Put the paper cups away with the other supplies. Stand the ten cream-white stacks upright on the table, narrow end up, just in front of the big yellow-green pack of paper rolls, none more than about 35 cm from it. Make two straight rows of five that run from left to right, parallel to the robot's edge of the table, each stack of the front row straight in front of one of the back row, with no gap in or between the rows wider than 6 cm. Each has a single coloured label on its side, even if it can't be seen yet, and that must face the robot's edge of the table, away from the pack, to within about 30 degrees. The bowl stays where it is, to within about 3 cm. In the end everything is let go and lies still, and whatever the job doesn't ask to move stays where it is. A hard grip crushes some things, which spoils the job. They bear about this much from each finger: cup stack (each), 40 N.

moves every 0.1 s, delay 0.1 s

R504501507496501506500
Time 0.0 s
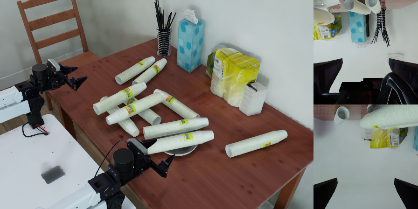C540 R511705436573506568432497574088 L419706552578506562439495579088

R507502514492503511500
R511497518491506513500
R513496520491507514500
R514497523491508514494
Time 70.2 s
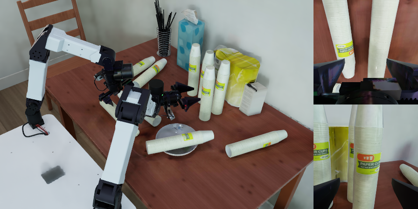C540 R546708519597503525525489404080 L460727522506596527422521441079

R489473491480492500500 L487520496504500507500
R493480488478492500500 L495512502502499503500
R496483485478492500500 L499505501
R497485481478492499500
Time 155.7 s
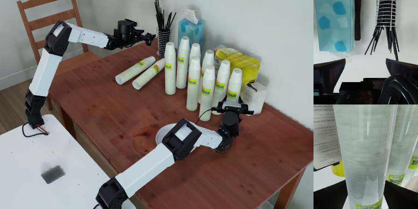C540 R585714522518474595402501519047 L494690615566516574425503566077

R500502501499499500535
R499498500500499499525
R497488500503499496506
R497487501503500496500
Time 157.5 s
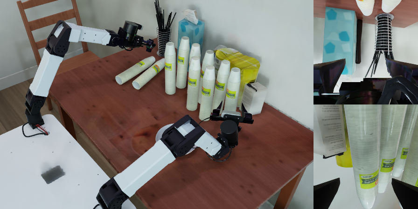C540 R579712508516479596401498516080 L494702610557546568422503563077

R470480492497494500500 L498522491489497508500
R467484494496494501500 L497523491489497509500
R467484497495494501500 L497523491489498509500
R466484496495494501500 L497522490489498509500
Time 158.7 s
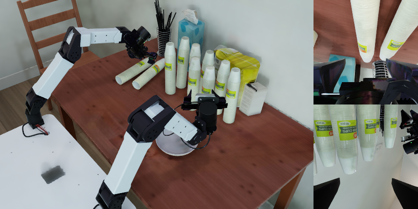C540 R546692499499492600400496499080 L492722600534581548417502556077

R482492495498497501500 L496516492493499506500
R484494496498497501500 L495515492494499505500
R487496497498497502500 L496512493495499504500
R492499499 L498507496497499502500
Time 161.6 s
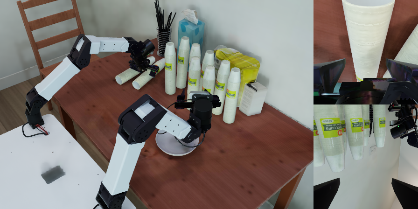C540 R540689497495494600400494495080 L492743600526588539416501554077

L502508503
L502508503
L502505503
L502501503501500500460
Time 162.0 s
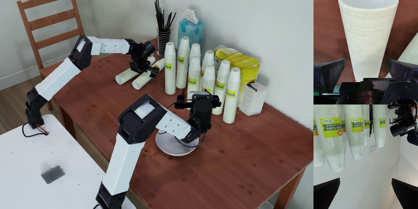C540 R540689497495494600400494495080 L492746600526589538416501554070

L502498502501500500460
L501498502501500500465
L500498501501500500479
L500498501501500500480
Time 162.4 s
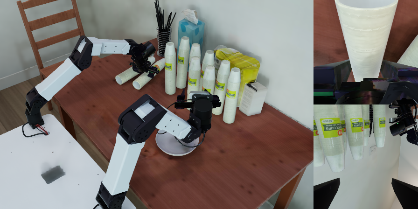C540 R540689497495494600400494495080 L493746600526589539416501554048

L500498501501500500480
L500498501
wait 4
L501489501
L501479501
L502465498501501498490
L502460493501502498490
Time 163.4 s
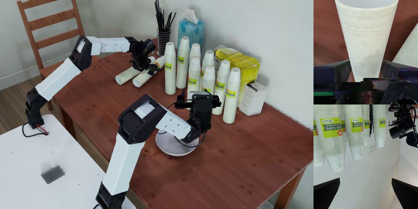C540 R540689497495494600400494495080 L493740601526588540416500554048

L504449486503504495490
L506442481505505493490
L506442477507506491490
L504446475507506491490
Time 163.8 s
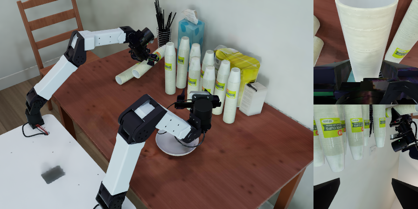C540 R540689497495494600400494495080 L494719594534584543419503559048

L501448472507507490490
L499447470508507488490
L501466483506505491490
L504484495503502495490
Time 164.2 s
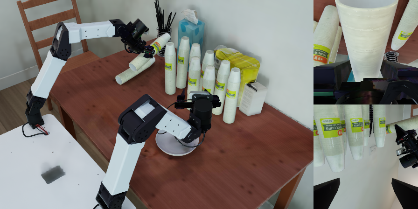C540 R540689497495494600400494495080 L494701584548575546425507566048

L502499502
hold
hold
hold
hold
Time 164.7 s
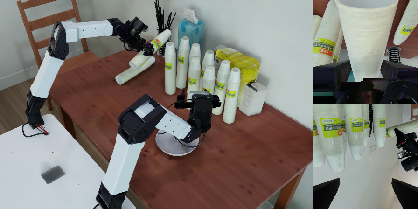C540 R540689497495494600400494495080 L494701584548574547425507566048

hold
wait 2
R495493495496499503500 L496488492499504495490
R489486490492498507500 L490476484497508490490
R491489491493499506500 L492475486498507491490
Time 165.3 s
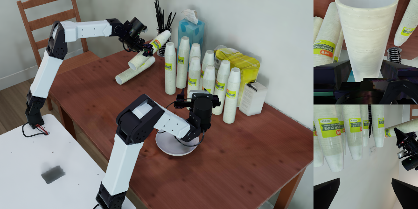C540 R537685496494498600401490494080 L491699582552574543428511569048

R490495493493499507506 L496473483500507489490
R488496494492498509506 L495479475500509489490
R486492495493498508500 L496476471500510489490
R486492498493498507500 L504474469503509487490
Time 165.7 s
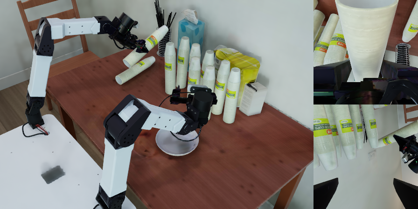C540 R533682493492506599402480493085 L489690574565566537437520575048

R486492500492498507500 L509478466504507488490
R486492500492498507500 L511480463504507488490
R492496500494499505500 L507485477503504491490
R491497501494500504500 L510487480503501492490
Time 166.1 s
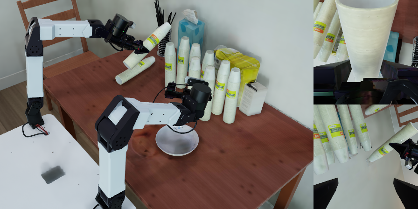C540 R527679493488515598405471493085 L492684562576555534447524581048

R488495502493500504500 L516490476503500492490
R484492502493499505500 L520489467503501490490
R491495501495499503500 L513490479502500492490
R494499504496500502500 L513492482502498492490
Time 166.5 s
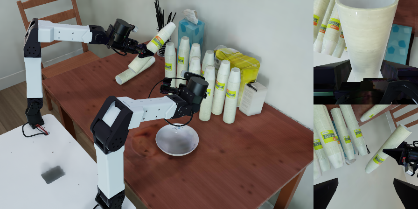C540 R523677494485521597406465493085 L498682552581548534450525583048

R495500507497500501500 L518493478502498491490
R494500510497500501500 L524495469502499491490
R497500507 L516498480501499494490
R500499503 L514499483500498493490
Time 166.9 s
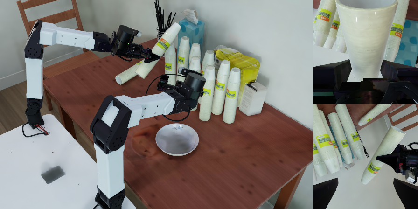C540 R520678496484525596407464494085 L505682542584540536452527583048

R502499501 L518499479499498490490
R502499501 L523503471499500489490
R502499500 L516502480499501492490
R502499500 L516505485498504489490
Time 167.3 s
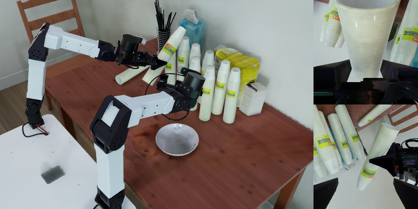C540 R520677496484525596407464494085 L513684534588531535456533584048

R502499500 L520509484496507485490
L516509485497507489490
L510506484498511489490
L508504486500513486490
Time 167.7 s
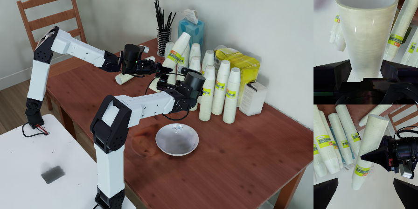C540 R521677496485525596407464495085 L517688530594521527466540585048

L506508480503516484490
L502507473506516484490
L499500465507513484490
L497497462507510485490
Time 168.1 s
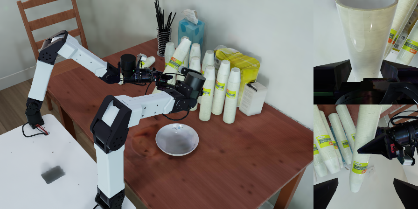C540 R521677496485525596407464495085 L519693520600502509491539592048

L496497464506508488490
L497497477504505491490
L497497483503503493490
L496498484502502495490
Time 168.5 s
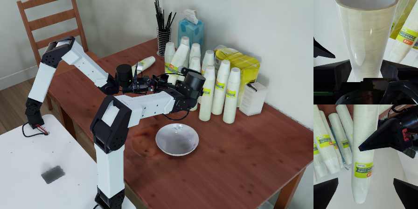C540 R521677496485525596407464495085 L518693512600492504499535594048

L496500483502502496490
L497500486502501497490
L497501490
L497500492501500498490
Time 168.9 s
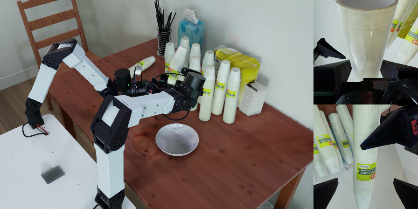C540 R521677496485525596407464495085 L517693506599488502502533594048

L497501492501501498490
L497501491501501498490
L498501491501501498490
L498501494
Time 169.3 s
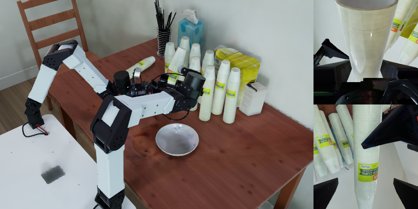C540 R521677496485525596407464495085 L517693504599486501504532595048

L498501497
L498500498
L498501498
L499501498
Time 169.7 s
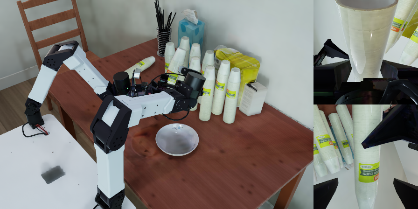C540 R521677496485525596407464495085 L517693504599485501504532595048

L499501498
hold
hold
hold
hold
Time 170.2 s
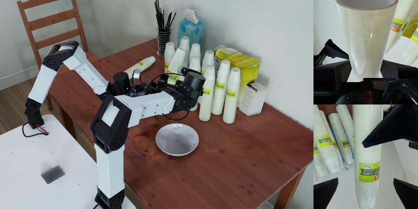C540 R521677496485525596407464495085 L517693503599485501504531595048

R498502512
R497504522
R496504519
R498503515
R498502515501500500500
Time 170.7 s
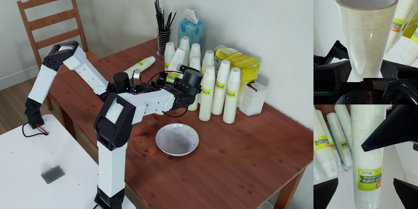C540 R520679504485525596407464494085 L517693503599485501504531595048

R497503515
R498502512
R499501508
R499501507
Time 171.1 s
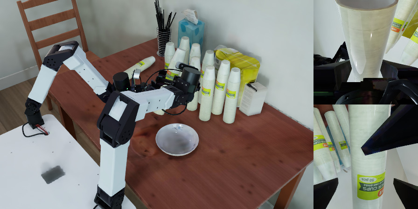C540 R519680508485524596407464494085 L517693503599485501504531595048

R498502507
R498502508
R498502508
R498501507
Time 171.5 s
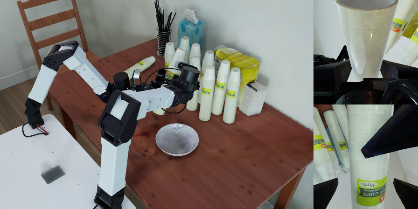C540 R519681510485524596407464494085 L517693503599485501504531595048

R499501504500500501460
R499500502500500501460
R499500501500500500460
R501500500500500500476
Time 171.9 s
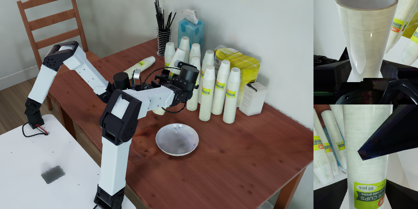C540 R518681511483524596407463493046 L517693503599485501504531595048

R502501500500501500482
R502501500500501500484
R502500500500501500484
R502500500500501500484
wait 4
L500499500500500500532
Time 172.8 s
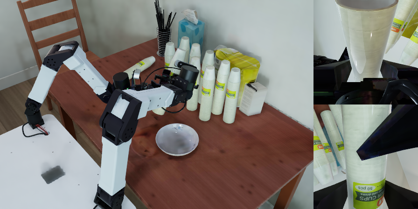C540 R518681511484524596407463494045 L517693503599485501504532595052

L500499500500500500532
L500500500500500500523
R494499500501497500490 L500501500500500500505
R494499500501497500490
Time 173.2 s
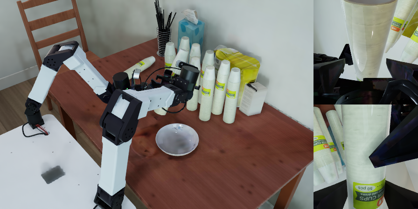C540 R520681511487525596407464496045 L517693503599484501504532595078

R495498500
R497498500
R498499500
hold
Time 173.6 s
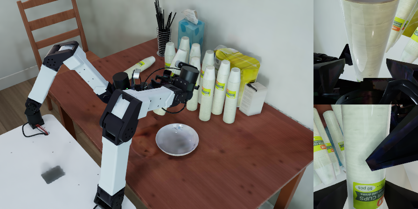C540 R519681511485524596407463495045 L517692503599484501504532595078

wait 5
L490502500
L480503500
L471501503500500501500
L466500507500499501500
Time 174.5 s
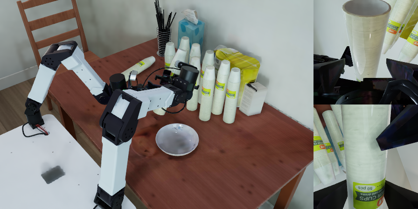C540 R519681511485524596407463494045 L508696504599488500503531595078

L474499507
R511503499501501498490 L487506518500498505500
R521507498502503496490 L495513528500497510500
R526509497502505496490 L498519531500497513500
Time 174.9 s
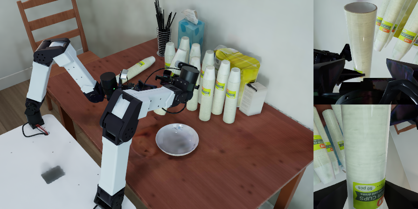C540 R521682511485523596406465494045 L503698509600494503499531595078

R532509495502505496490 L501521531499497514500
R536510494502504496490 L503521529499498514500
R538510493502504496490 L504519531498497514500
R538508492502504495490 L503518532498497513500
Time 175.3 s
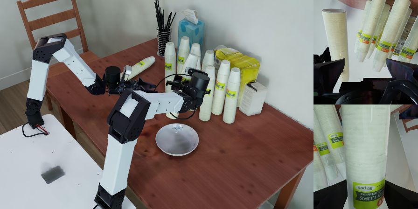C540 R535686508493521597405470500045 L504707522599513507489530595078

R537507492502503495490 L502518532498497513500
R537508492502503495490 L502518532498498513500
R536511494502504495490 L501521532498498514500
R535512496503505494490 L500523532499498514500
